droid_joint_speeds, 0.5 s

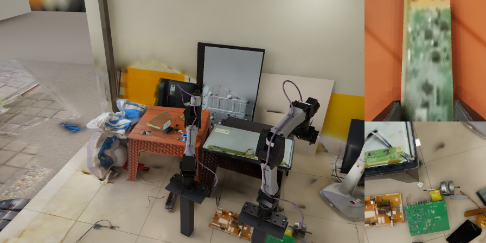R joints -14 75 90 -77 -7 -12, 280 -248 258, 47 1 -88, 1 -100 0, 90. L joints 25 156 150 -58 -19 -34, 530 513 32, 23 47 -85, 90 -45 0, 38. Camera -1042 -399 1039, 74 45 -49, 52 -85 0

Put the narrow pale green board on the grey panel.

[0.00, 0.00, 0.00, 0.00, 0.00, 0.00, 0.00, 0.00, 0.01, 0.03, -0.02, 0.00, 0.00, 1.00]
